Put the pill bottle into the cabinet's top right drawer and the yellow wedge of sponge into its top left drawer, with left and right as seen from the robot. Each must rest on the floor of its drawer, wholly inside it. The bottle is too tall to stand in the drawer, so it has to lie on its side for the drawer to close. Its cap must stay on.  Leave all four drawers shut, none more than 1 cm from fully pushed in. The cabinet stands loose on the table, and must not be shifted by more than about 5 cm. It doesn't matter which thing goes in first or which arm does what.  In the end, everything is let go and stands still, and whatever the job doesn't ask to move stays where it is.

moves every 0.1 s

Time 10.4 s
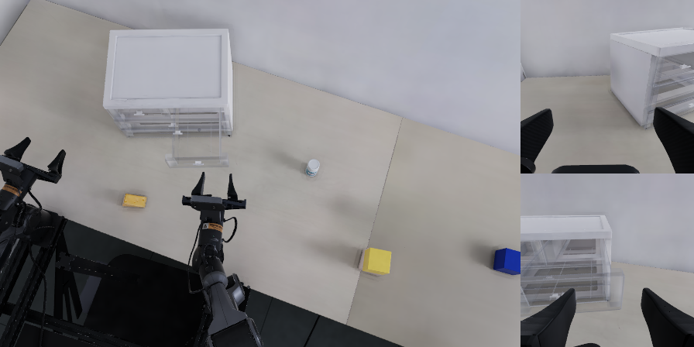C573 R474774336508514599600500492065 L353780358532520593594503467098

R541475487514509494500
R532482491510507493500
R530492503504507493500
R531500513499508493500
R532504518497508493500
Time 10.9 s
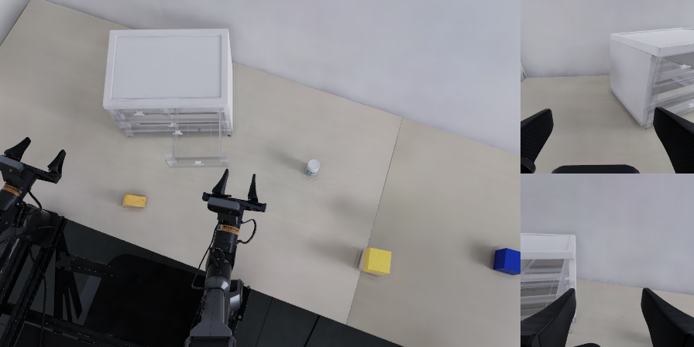C573 R488768335521502598598493480065 L353780358532520593594503467098

R532509521495507495500
R532514522495505497500
R531517523494505499500
R531521520494504501500
R532522517494504501500
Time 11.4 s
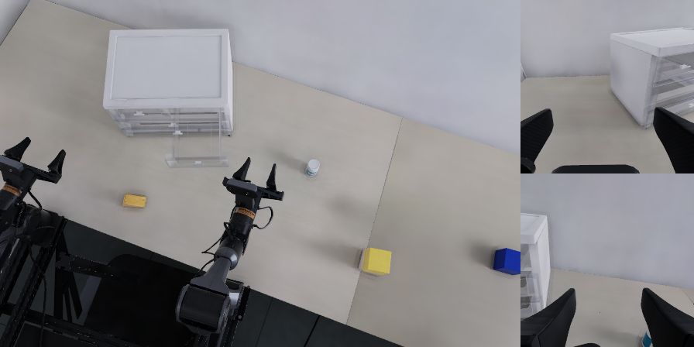C573 R503776345531512594594486470065 L353780358532520593594503467098

R533523515494503502500
R521515509496501501500
R521517507496501503500
R525522506496502504500
R531527506495503505500
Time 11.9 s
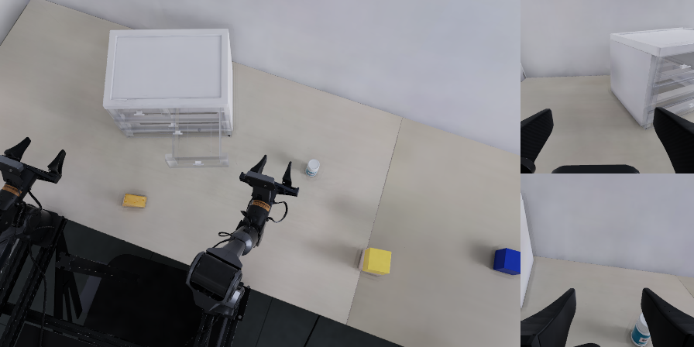C573 R513784349534519592594486468065 L353780358532520593594503467098

R521518504497502503500
R521519501497502504500
R524523500497502505500
R530529499496502506500
R529531497496502507500
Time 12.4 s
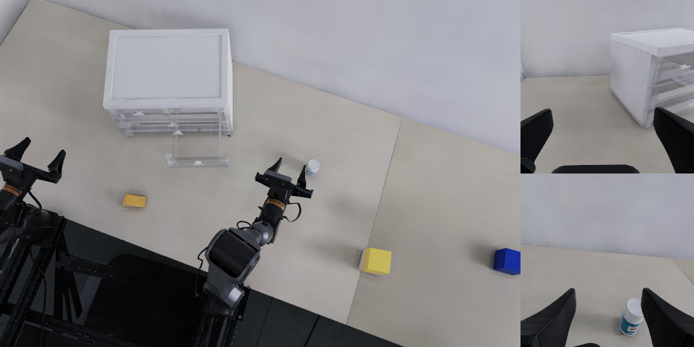C573 R526796350537527589593490465065 L353780358532520593594503467098

R526529496497502507500
R521525495498502506500
R517520495498501505500
R512513496499501504500
R510511496499500504500
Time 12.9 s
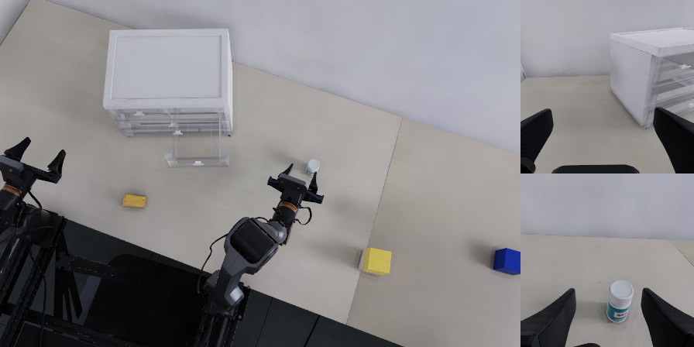C573 R533805349537533587593495463065 L353780358532520593594503467098

R508510496500500504500
R507510496500501503500
R506509497500501503500
R506508497
R506507496500501503500
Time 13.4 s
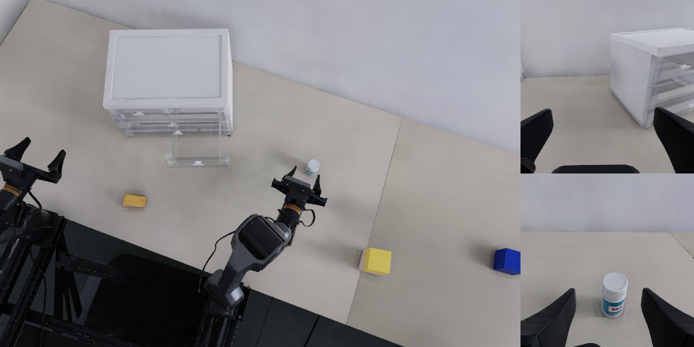C573 R536809348536535586592498462065 L353780358532520593594503467098

R506507496
R504505497
R503503498
R501501498
hold
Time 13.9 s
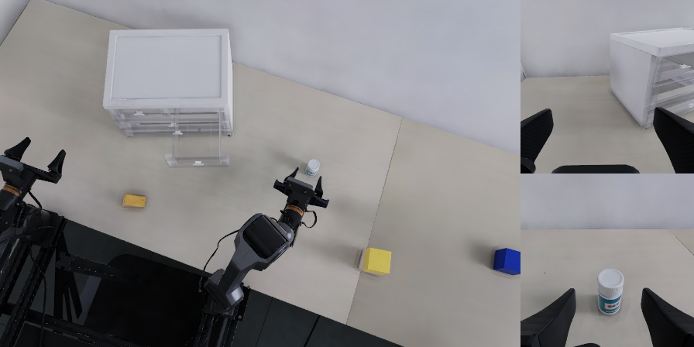C573 R537810347536535586592499461065 L353780358532520593594503467098

hold
hold
hold
hold
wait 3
R505511509500502500500
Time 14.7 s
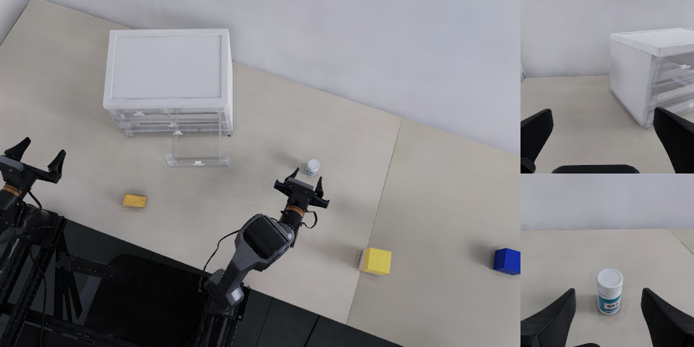C573 R538810347536535586592500461065 L353780358532520593594503467098

R509521518500505500500
R513527525501506499500
R515528527502506498500
R512520520502504498500
R510515516501503498500
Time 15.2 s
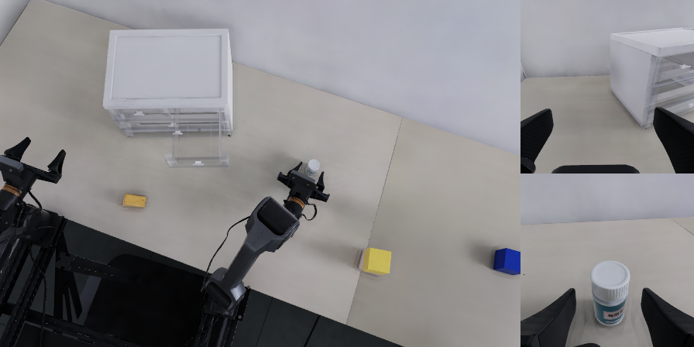C573 R542822356541535584590502456065 L353780358532520593594503467098

R508513514
R506508510
R503503505
R501500503500500499460
R501498503500500499460
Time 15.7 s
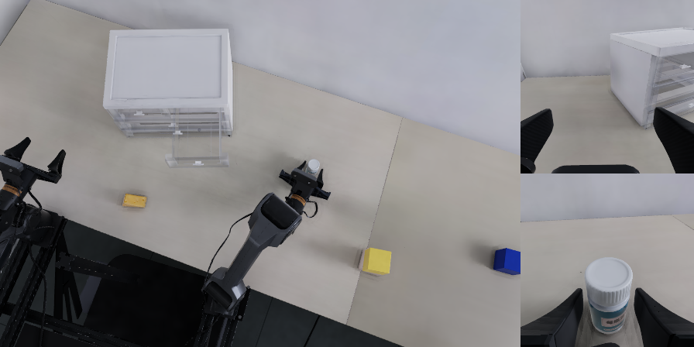C573 R543825358542535584589502455043 L353780358532520593594503467098

R501498503500500499460
R500499502500500499465
R500499502500500499465
R500499502500500499465
R500499502
R500499502
R501483502
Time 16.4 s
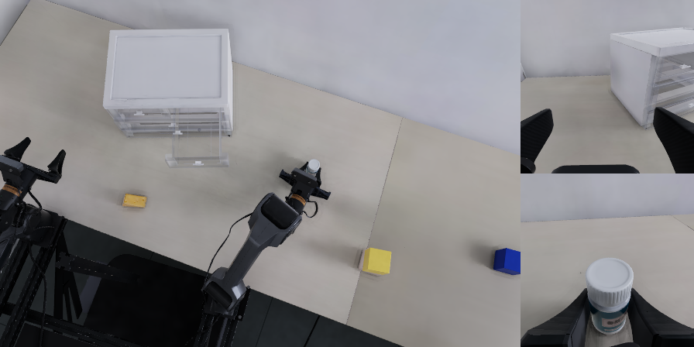C573 R543824358542535584589501455036 L353780358532520593594503467098

R501467502
R498447506497500500490
R495437507495500502490
R484438512491500505490
R475441518488500506490
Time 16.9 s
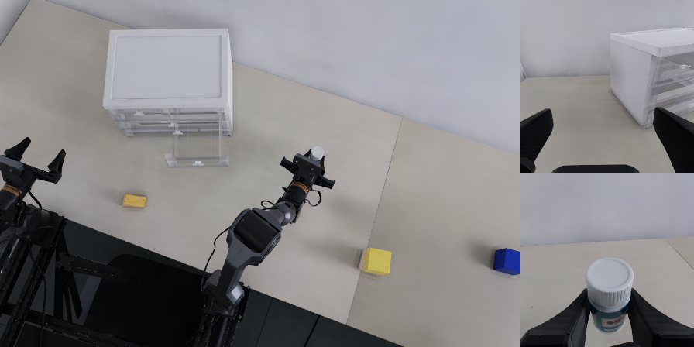C573 R543805361543537582589500454036 L353780358532520593594503467098

R463446517487500508490
R456450512487500510490
R451454502488501512490
R447455496489500513490
R444458489490499513490
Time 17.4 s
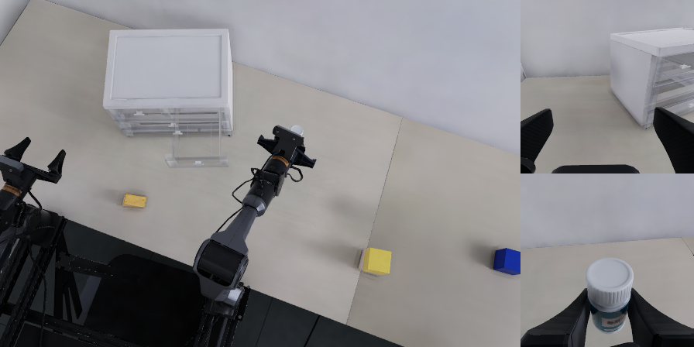C573 R523781366535556575590502456036 L353780358532520593594503467098

R442460484490498513490
R448467483491497512490
R454474483492497510490
R457479485492496509490
R469485488494497507490
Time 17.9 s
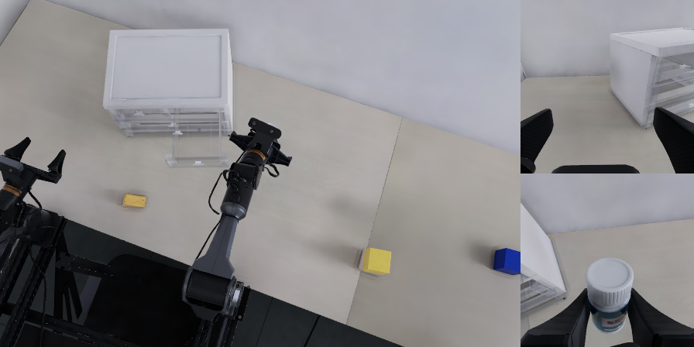C573 R504769361524568569591509460035 L353780358532520593594503467098

R468486489494496507490
R463486489494494507490
R457485488492493507490
R466487489494494506490
R465490490493494505490
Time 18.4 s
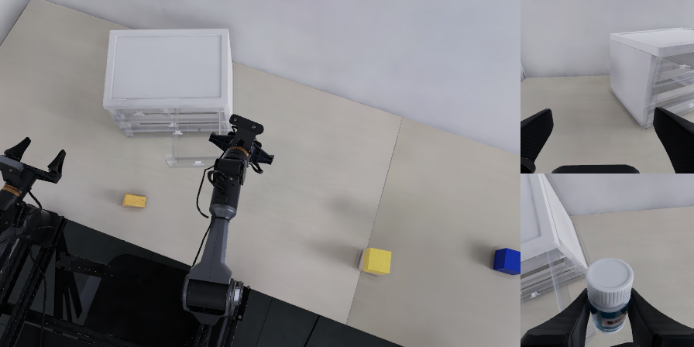C573 R491765358513576564593513466035 L353780358532520593594503467098

R461491491492492505490
R455491492490490506490
R466494493492493504490
R465501496491492504490
R464505499490492503490
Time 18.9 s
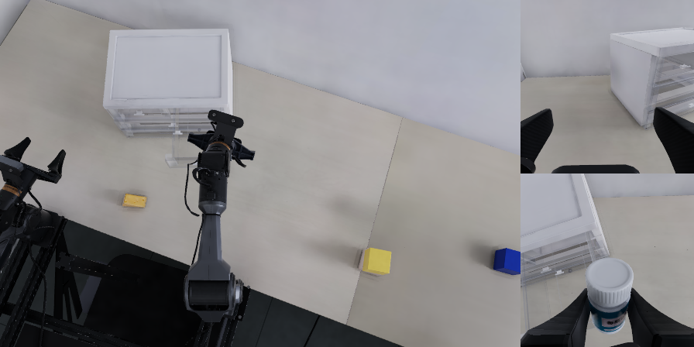C573 R476762356502582558596515475035 L353780358532520593594503467098

R465505500490491502490
R468505499491492502490
R478503497493495502490
R482503498494496501490
R484504499495496501490
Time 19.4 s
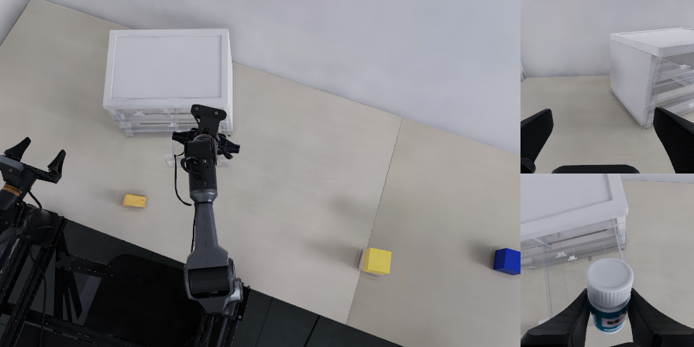C573 R466763358496586550597514483035 L353780358532520593594503467098

R485504499495497501490
R487504498496497501490
R488503498496497501490
R489503498496497501490
R488503498496497501490
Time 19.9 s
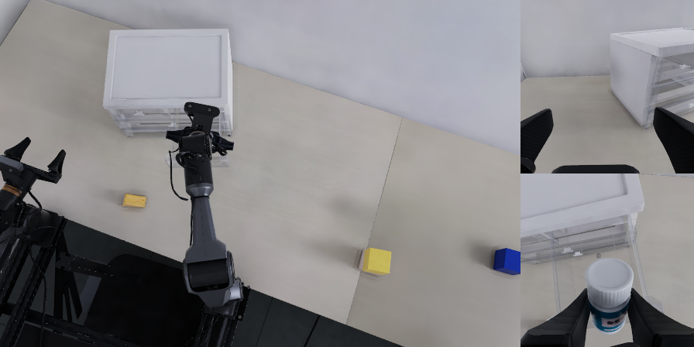C573 R462765359494588547598514485035 L353780358532520593594503467098

R488503498496497500490
R491502497497498500490
R494501496497499500490
R497500496
R498500496
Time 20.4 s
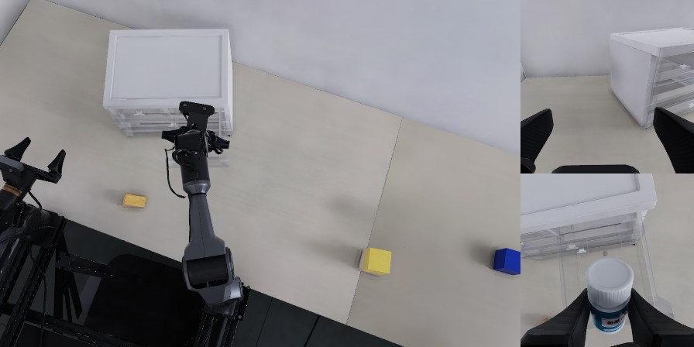C573 R459765359493589546598514488035 L353780358532520593594503467098

R498500496
R498500496
R498500496
R498500496
R498500496
R498500497
R499500498
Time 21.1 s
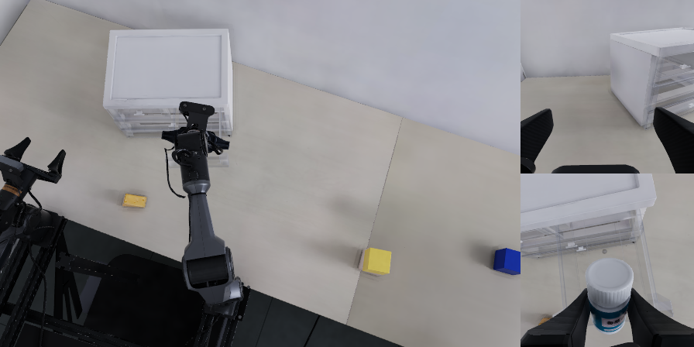C573 R460765358493589544598514487035 L353780358532520593594503467098

hold
hold
hold
R498510505498500500490 L505503497498504503467
R496519511496501500490 L510506494496507506467
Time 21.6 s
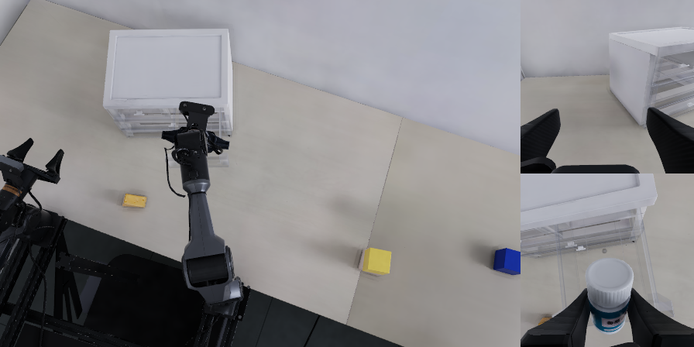C573 R459766358493590544598514487035 L354780358533520592594503466084

R494529517495501500490 L516510490493512510482
R493533521494501499490 L519512488491515512500
R493531522496501499490 L522513486490517512500
R494527521497501499490 L523513485489518513500
R497520518498501499490 L523513485490518513500
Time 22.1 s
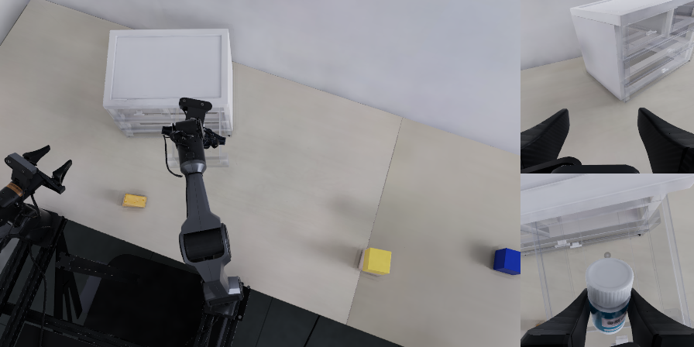C573 R456780364494594533598511484035 L361785354546537581583514447066

R499515515 L523512485490518513500
R499512513500500499490 L523513485490518512500
R500511513500500499490 L523512484489518512500
R500506510 L523512484489518512500
R501502506 L522512484489518513500
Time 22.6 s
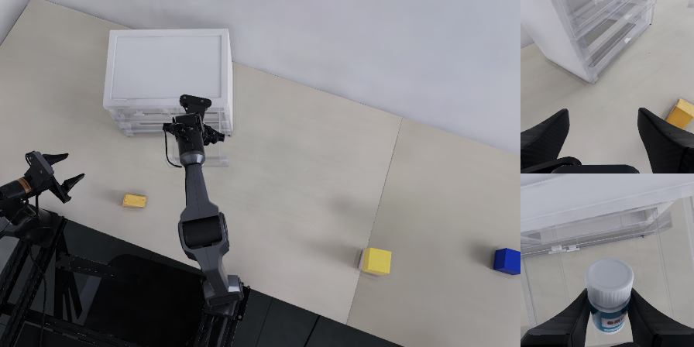C573 R456786368495595530598510483035 L370791348556557561563518425066

R501499504502500500514 L522513484490518513500
R501499504502500500507 L523513484490518513500
R501499504 L523513484490517513500
R500499503 L523512484489517513500
R500499503502500499506 L522513484489517513500
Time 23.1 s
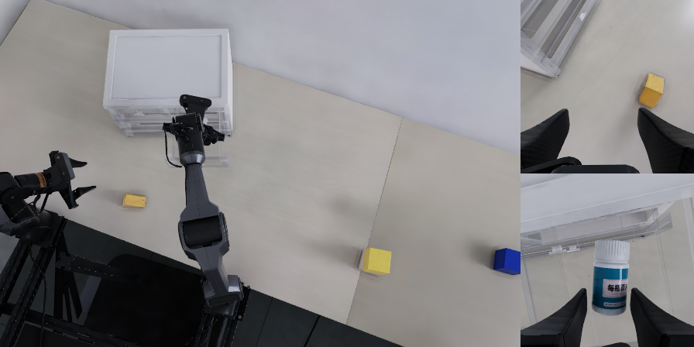C573 R456786368495595530598510483044 L380798341554577535537516408066

R500499503502500500506 L522513484490517514500
R502488496504500500500 L523513483490517514500
R503477489506500500500 L523513483490517514500
R504467481509500500500 L520512484491515513500
R505461478510500501500 L517511485492514511500
